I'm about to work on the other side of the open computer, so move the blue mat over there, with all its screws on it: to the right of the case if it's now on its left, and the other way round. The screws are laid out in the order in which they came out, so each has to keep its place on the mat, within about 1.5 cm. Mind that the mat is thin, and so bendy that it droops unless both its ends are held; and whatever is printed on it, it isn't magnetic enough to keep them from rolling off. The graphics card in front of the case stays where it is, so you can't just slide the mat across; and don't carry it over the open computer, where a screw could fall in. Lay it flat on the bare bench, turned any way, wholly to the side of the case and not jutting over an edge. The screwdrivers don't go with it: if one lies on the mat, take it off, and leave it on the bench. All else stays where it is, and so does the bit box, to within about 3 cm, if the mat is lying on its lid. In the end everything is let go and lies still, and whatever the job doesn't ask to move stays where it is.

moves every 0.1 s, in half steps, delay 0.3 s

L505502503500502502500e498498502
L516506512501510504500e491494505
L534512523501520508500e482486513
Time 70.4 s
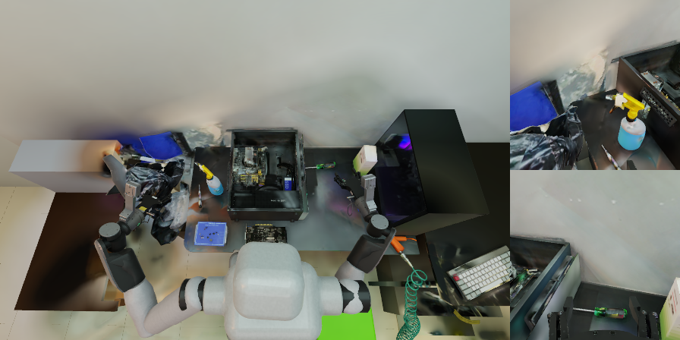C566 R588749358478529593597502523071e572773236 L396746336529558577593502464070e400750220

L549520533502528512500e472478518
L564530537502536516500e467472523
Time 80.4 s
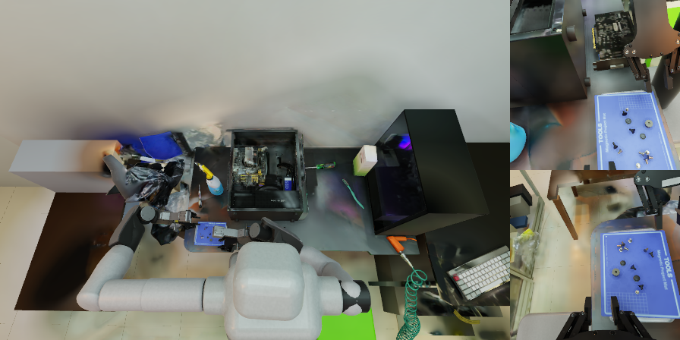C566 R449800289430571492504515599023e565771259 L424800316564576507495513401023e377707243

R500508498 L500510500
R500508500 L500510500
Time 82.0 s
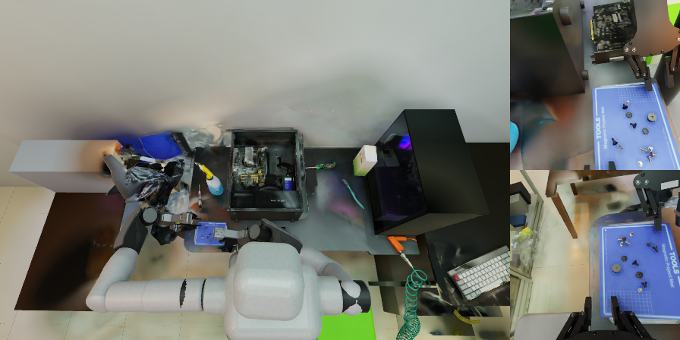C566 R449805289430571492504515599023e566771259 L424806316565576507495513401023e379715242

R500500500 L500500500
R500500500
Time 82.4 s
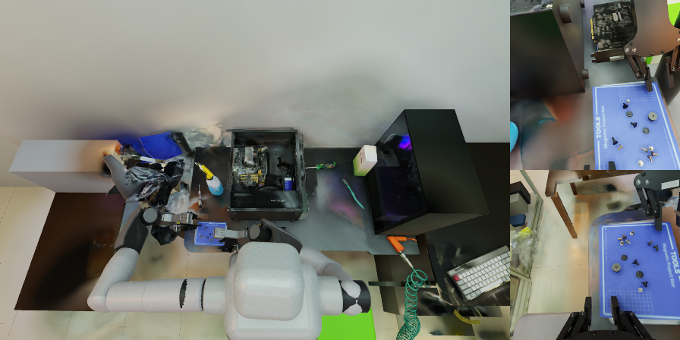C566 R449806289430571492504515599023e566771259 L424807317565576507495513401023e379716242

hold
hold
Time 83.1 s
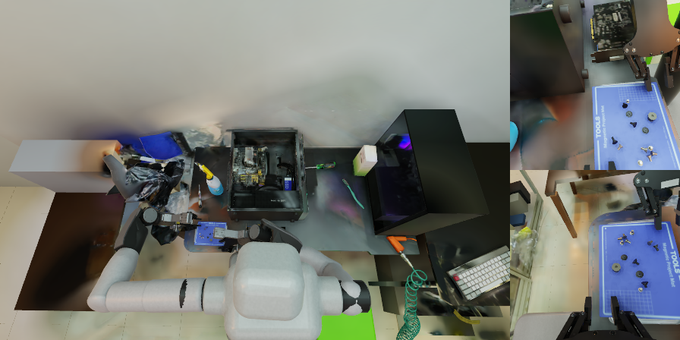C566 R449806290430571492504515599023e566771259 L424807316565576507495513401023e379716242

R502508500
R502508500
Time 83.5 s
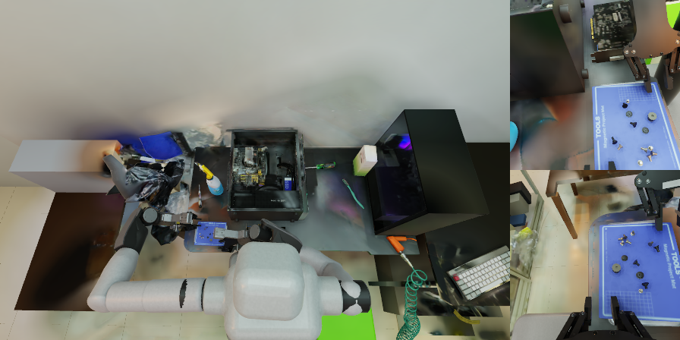C566 R449807290430571492503514599023e566771259 L424807316565576507495513401023e379716242

R502510498
R500500500
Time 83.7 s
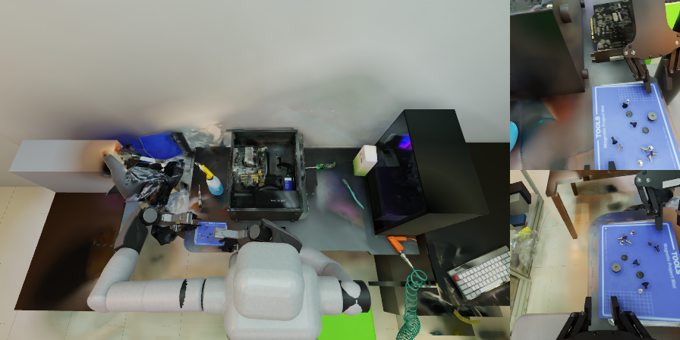C566 R449807290429570492503514599023e566771259 L424807316565576507495513401023e379716242

hold
hold
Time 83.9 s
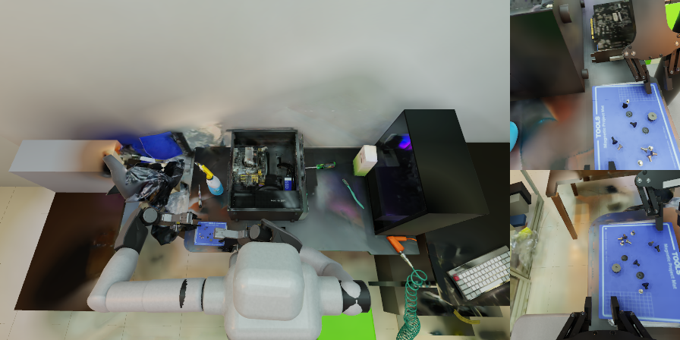C566 R448807290429570492503514599023e566771258 L424807316565576507495513401023e379716242

hold
hold
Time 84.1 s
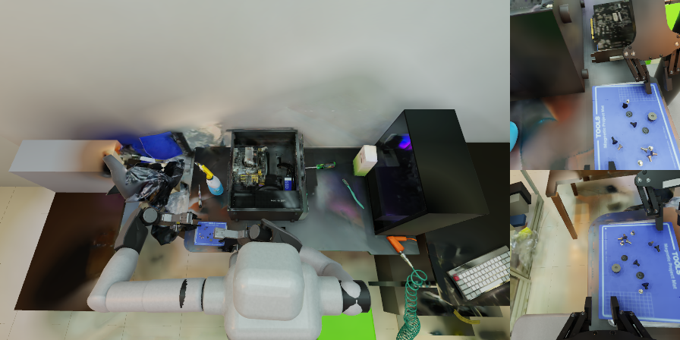C566 R448807290430570492503515599023e566771259 L424807316565576507495513401023e379716242

R500502500500500502494 L500502500500500500494
R500502500500500502494 L500502500500500500494
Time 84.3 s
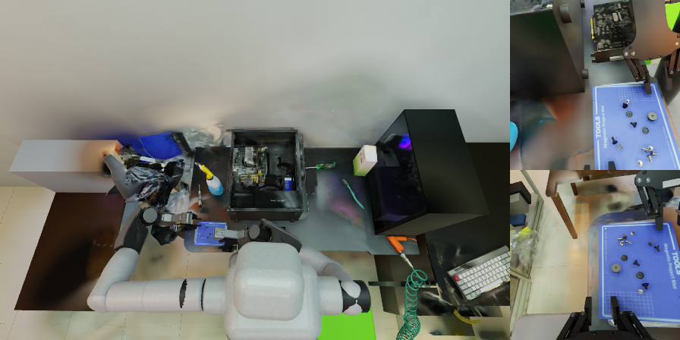C566 R448807290430571492503515599023e566771259 L424807316565576507495513401023e379716242

R502504500500500500489 L500502500500500500489
R500504502500500500491 L500502502500500500490
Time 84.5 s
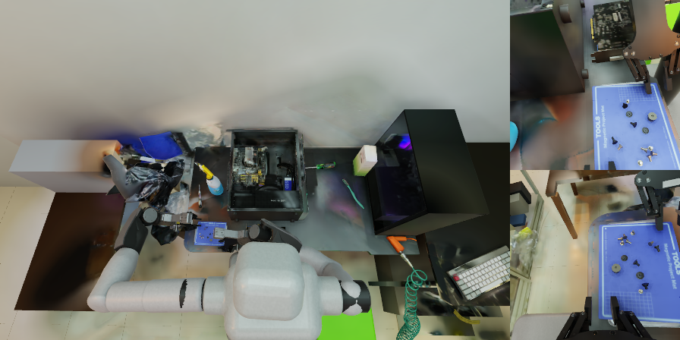C566 R448807290429570492503514599021e566771259 L424807316565576507495513401021e379716242

R500504500500500500492 L500502502500500500492
R500502500500500500495 L500502500500500500494
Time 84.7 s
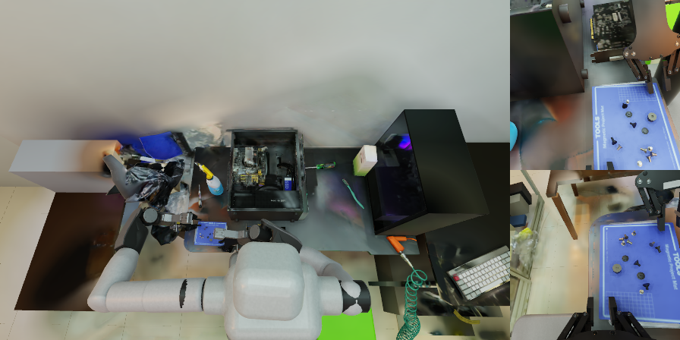C566 R448808289429570492503514599014e566771258 L424807316565576507495513401016e379716242

R500502500500500500495 L500502500500500500495
R500502500500500500495 L500504500500500500495
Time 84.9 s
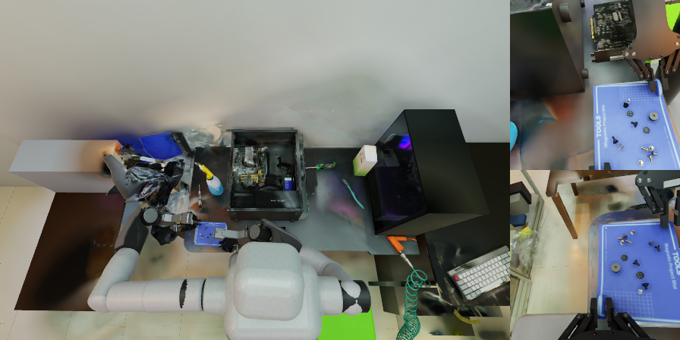C566 R448808290429570492503515599010e566771258 L424807316565576507495513401010e379716242

R500504500500500500504 L500504500500500500495
L500502500500500500504
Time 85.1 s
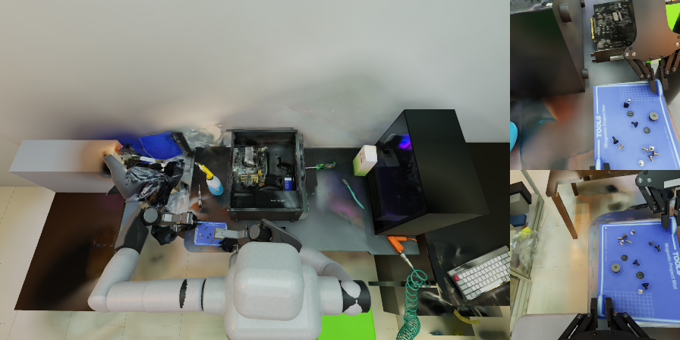C566 R448808290429570492503515599009e566771258 L424807317565576507495513401009e379717242

hold
hold
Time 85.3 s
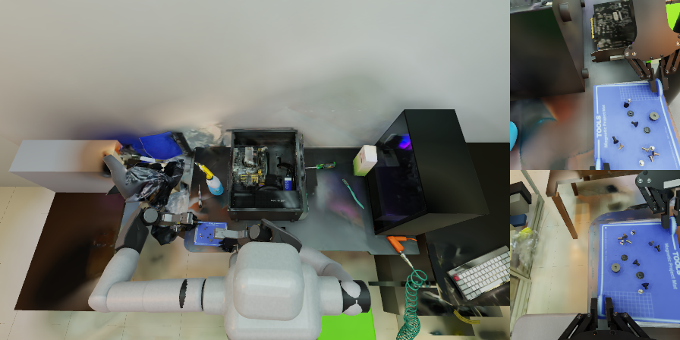C566 R448808290429570492503515599009e566771258 L424807317565576507495513401009e379717242

hold
hold
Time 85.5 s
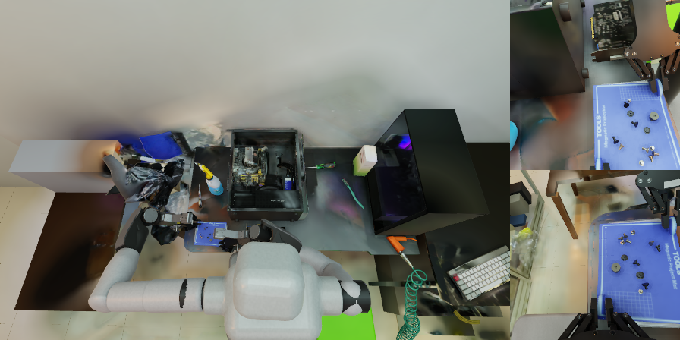C566 R448808290429570492503515599009e566771258 L424807317565576507495513401009e379717242

hold
R500490500500500500490 L500490498500500500490
R500478500 L500478498
R502468500 L500470500
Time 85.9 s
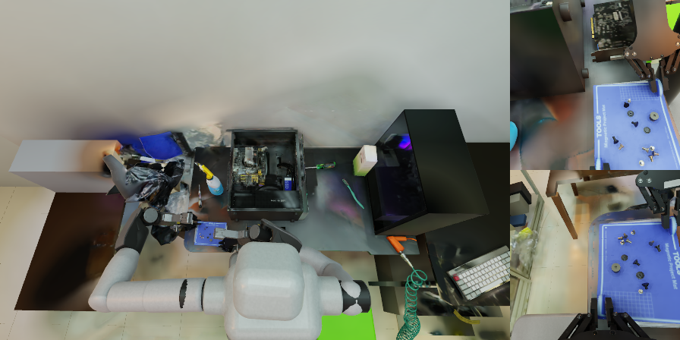C566 R448808290429570492503515599009e566771258 L424807317565576507495513401009e379717242

R500464502 L500470500
R500478502 L500482500
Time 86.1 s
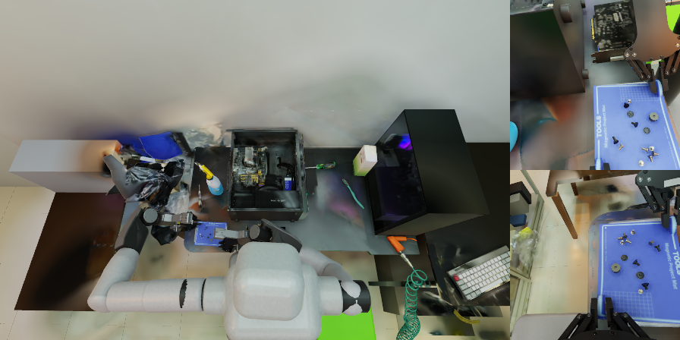C566 R449808289430570492503515599009e566771259 L424806316565576507496513401009e379715242

R500490502 L498494500
R500494502
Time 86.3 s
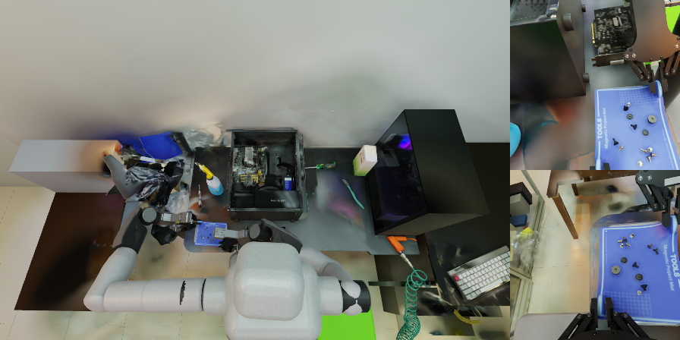C566 R449805289430571492503515599009e566771259 L424803316565576507496513401009e378712242

R500494502
R500496502
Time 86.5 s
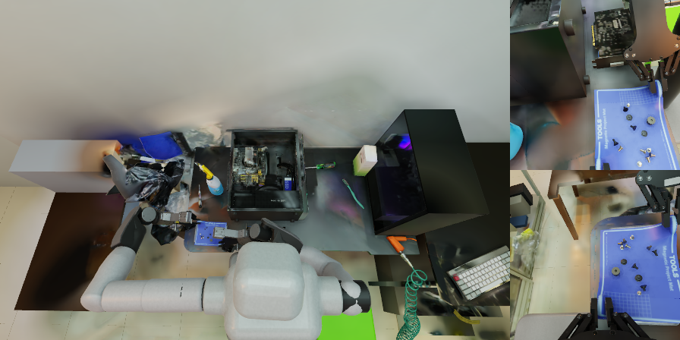C566 R449803289429570492503515599009e566771260 L424802316565576507496513401009e378710243

R500496502
hold
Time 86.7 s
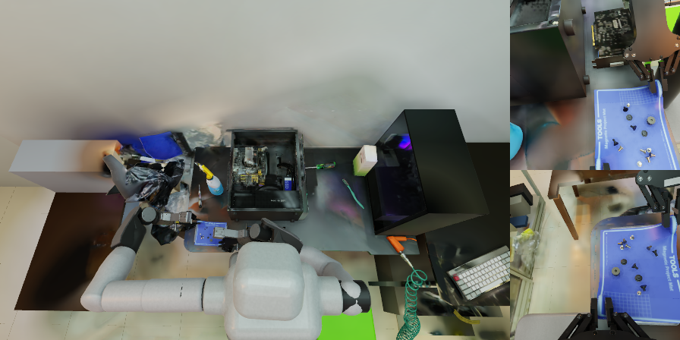C566 R449803289429570491503515599009e566771260 L424802316565576507496513401009e378710243

hold
hold
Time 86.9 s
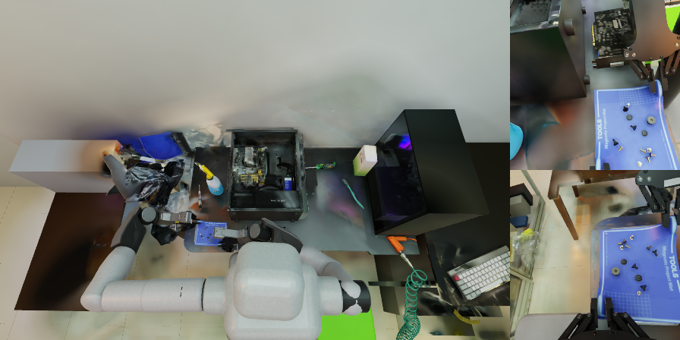C566 R449803289429570492503515599009e566771260 L424802316565576507496513401009e378710243

hold
hold
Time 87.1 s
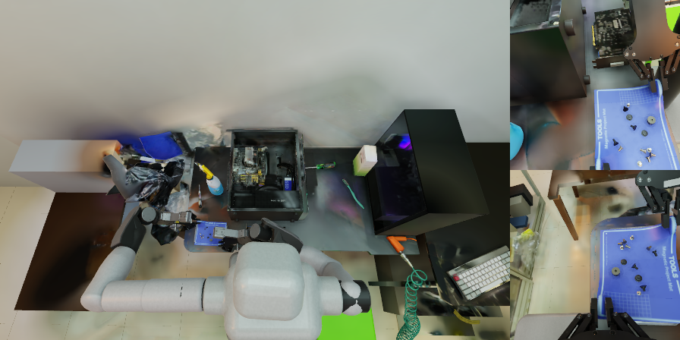C566 R449803289429570492503515599009e566771260 L424802316565576507495513401009e378710243

R510496497 L510496497
R521490495500496500492 L519490493498496500492
R527490494 L523488491
R527488494500496500492 L523488489496498501492
R525490492498496500492 L523490489496496501492
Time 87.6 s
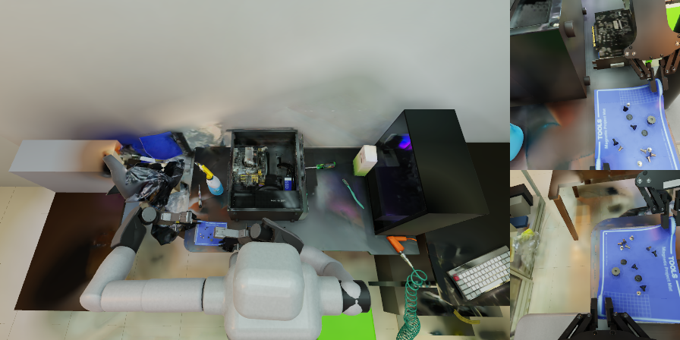C566 R451802289429570491502515599009e568771260 L426801316565576508497513401009e378707243

R528494496500494500492 L523494491496494501492
R530496496500492500492 L523498489494494501492
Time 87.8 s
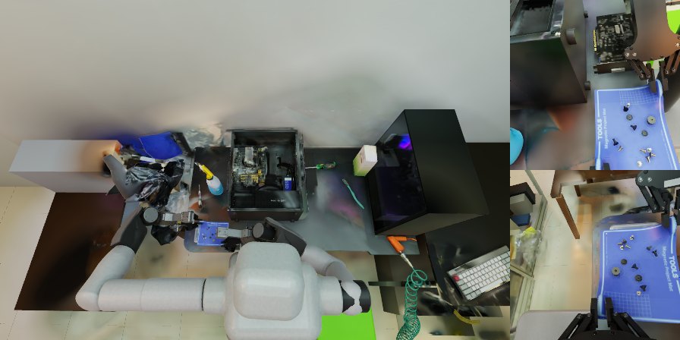C566 R453800288429570490500515599009e571770260 L428799315565576507498512401009e377703244

R530496496500492500492 L523498489494494499492
R530498498502494500492 L523496491494494499492
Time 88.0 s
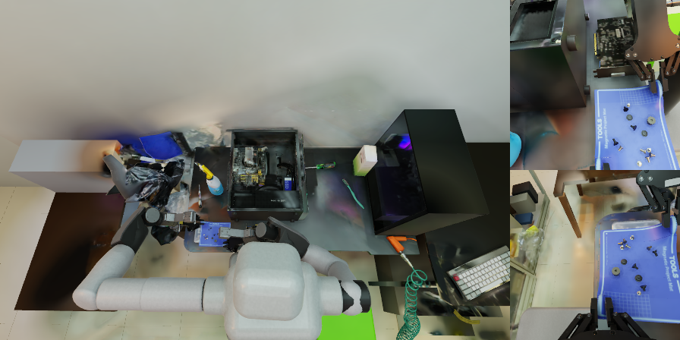C566 R455800288429570489499515599009e572770261 L430799314564576508499511401009e377701245

R530498496502494500492 L523496491494494501492
R530498496500494500492 L525496490496494501492
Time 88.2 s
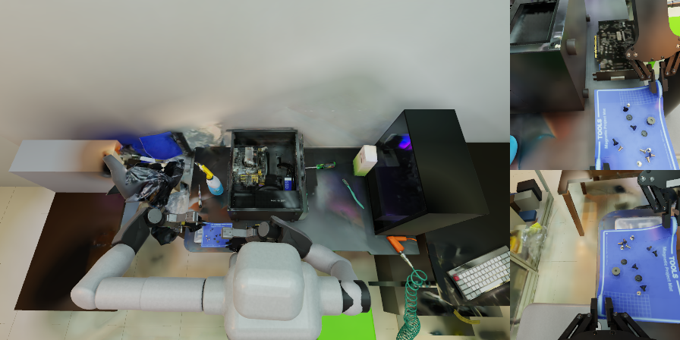C566 R458799288430570487496515599009e575769261 L432798313564576508502509400009e377699245

R530498498500494500492 L525498490496494501492
R530498498500492500492 L525498490494494501492
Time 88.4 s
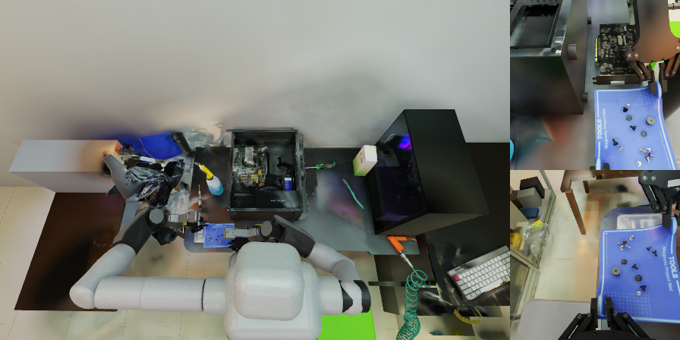C566 R462799287430570486494514599009e579768262 L435798312564576507504506400009e378697246

R520498497 L515498494496496499492
R520498499502496500492 L516498496498496498492
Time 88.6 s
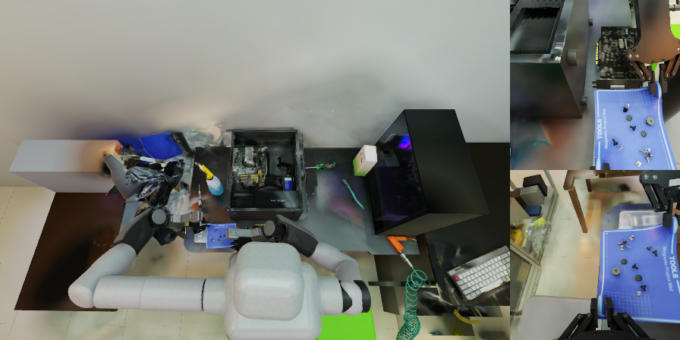C566 R464799287430570484492514599009e581767262 L437798312564576508506505400009e378695246

R524498497500496500492 L521500493496494501492
R530500496500494498492 L525498492496494501492
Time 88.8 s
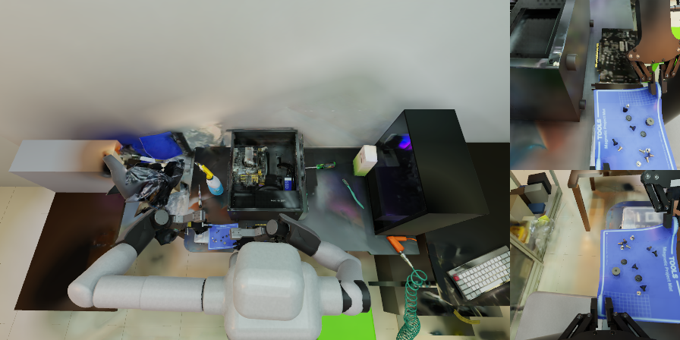C566 R467799287431570482490515598009e583766262 L439797311564577507508503400009e378695247

R530500498500494500492 L525498492496494499492
R530498498500494500492 L525498492496494499492
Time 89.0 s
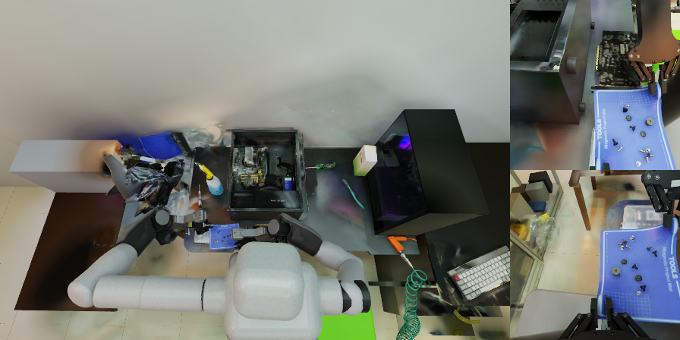C566 R470798287431570482488514598009e586765263 L441797310564577507510501401009e378694247

R532500495500494500492 L527498492496494499492
R530500496500494500492 L527500492496494499492
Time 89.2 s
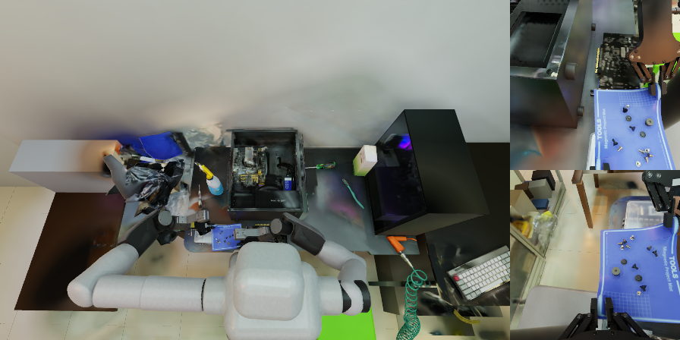C566 R472798286431570480486514598009e588764263 L443797309564577507512500401009e378694247

R532500497500494500492 L527500492496494499492
R522500499 L518498495
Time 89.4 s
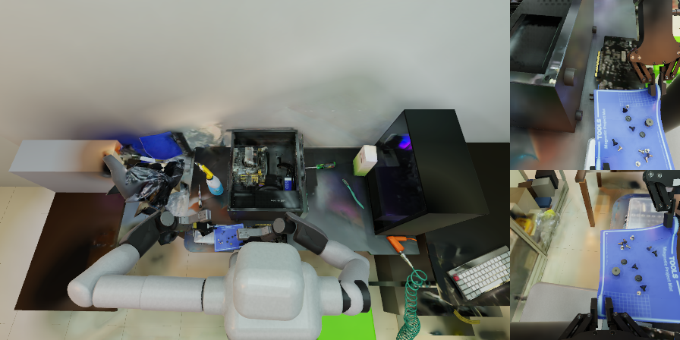C566 R475798286432570479484514598009e590763263 L446797309564576507514498401009e378694247

R522502499500496498492 L518498497498496498492
R526500496 L521500495496494501492
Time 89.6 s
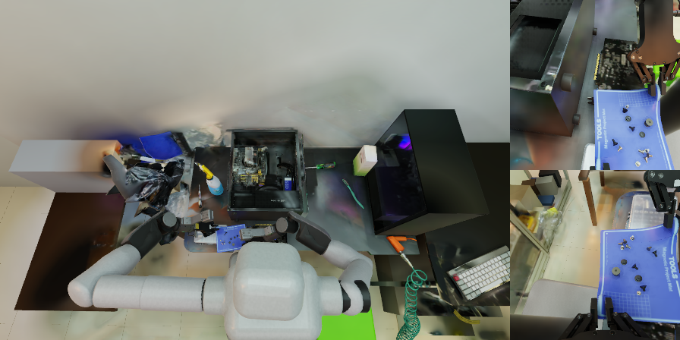C566 R478798286432570477482514597009e593762262 L448797308564576507516496401009e378694247

R530500498500496500492 L527498494496494499492
R530502498500494500492 L527498494496496499492
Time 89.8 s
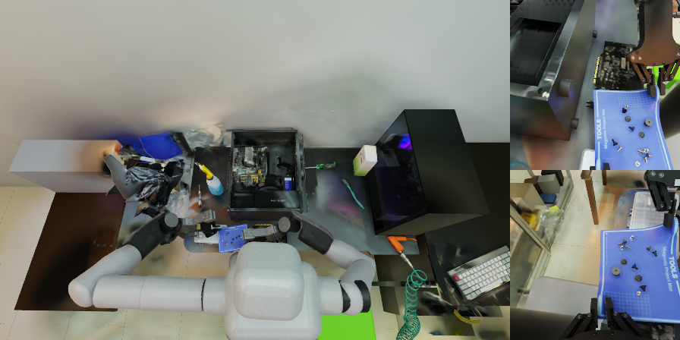C566 R480798286433570477481514597009e595761262 L450797307564576507517495402009e378695247

R532502497 L527498494496494499492
R532500497500496500492 L528498496496494499492
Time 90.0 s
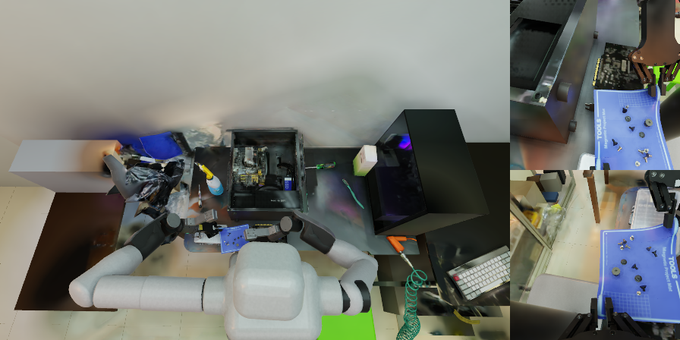C566 R483797285433570475479514597009e597759262 L453797306564576507519493402009e378696246

R532502495500494500492 L527498494496496499492
R532504497500494498492e527476506 L527498494496496499492
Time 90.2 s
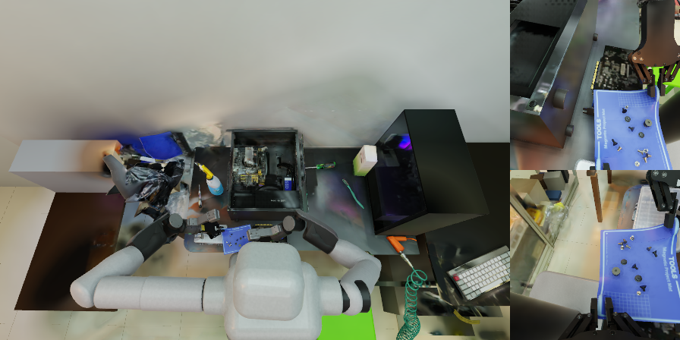C566 R486797285433570474478514596009e599758262 L455797306564576507521492403009e378697246

R522502497e522478509 L520498497
R522502501 L520498499498496498492
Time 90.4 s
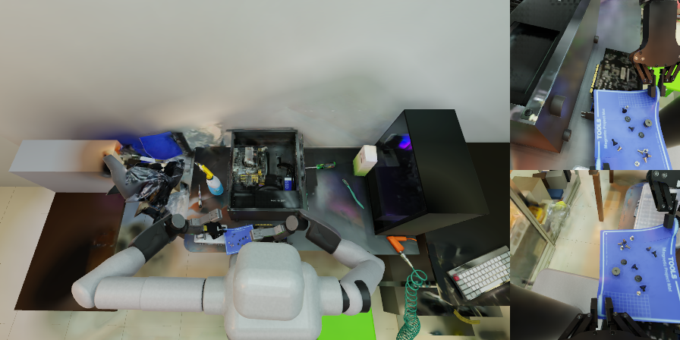C566 R489797285434570473476514596009e601757261 L457797305564576507522490403009e377699245

R526500498502496500492 L524498499496496499492
R532502497 L528498498496496499492
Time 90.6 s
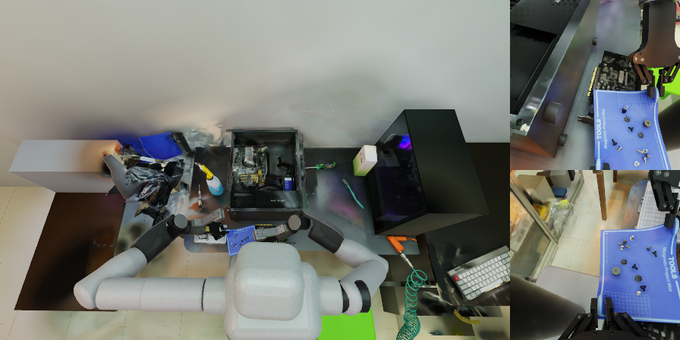C566 R492797284434570472474514596009e604754261 L460797304565576506524488404009e377701245

R532502497500496500492 L530496498497496496492
R532502497e524474500 L530496496497496496492
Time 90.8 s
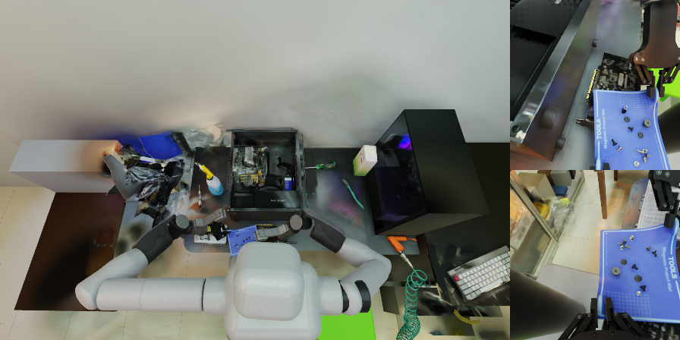C566 R493797284435570472473514595009e605753261 L461797304565576506525486404009e377703244

R532502497500496498492e525470502 L528496496496496499492
R532502497 L530496496496496499492
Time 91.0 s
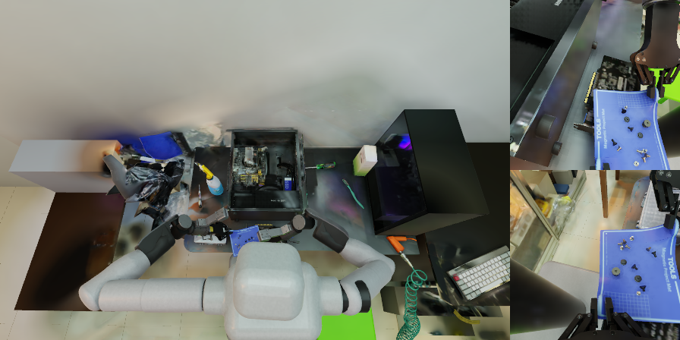C566 R497797284435570471471513595009e608750261 L465797303565576505526484405009e378707243

R532502497500496500492 L530496498496496499492
R522502497 L520498499
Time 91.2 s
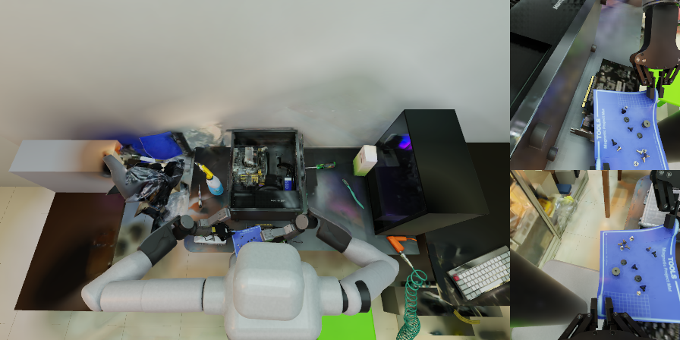C566 R499797284435570470471513595009e610749260 L467797302566575505527483405009e378710242

R524504497 L522496501500498498492
R526502496e520474499 L526498498498498498492
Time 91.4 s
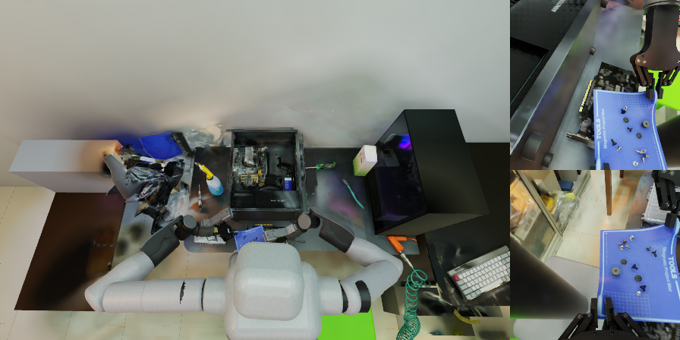C566 R503796284436570469469513594009e613746260 L470797302565575504529480406009e378714241

R532502497500498498492e524468499 L532498499
R534502497 L533496501498500498492
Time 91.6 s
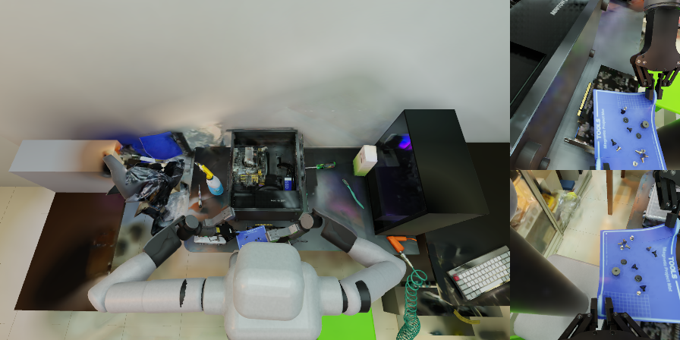C566 R504797284436570469469513594009e614745259 L471796302566575504529480407009e379716241

R532502497 L533496501495500497492
R532502497 L533496501
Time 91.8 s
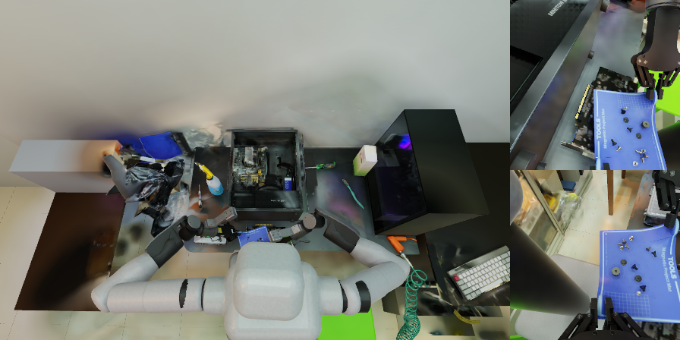C566 R507797283436570469469513594009e616742259 L474796301566575504530478407009e380719241

R532502495 L531498502498498498492
R532502495 L530498500
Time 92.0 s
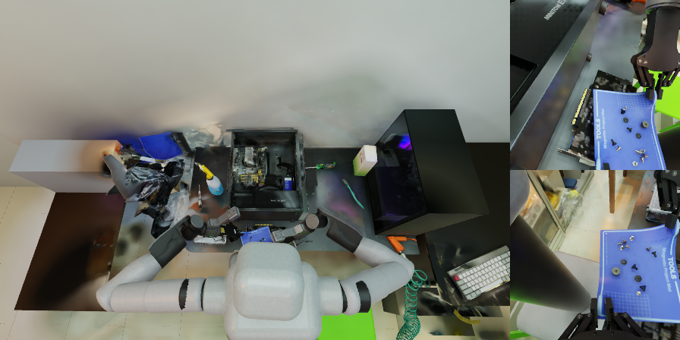C566 R510796283436570469468513594009e618740258 L477796301566575503530477407009e381723241

R522502497 L522496501
R522502497 L523496503500500498492
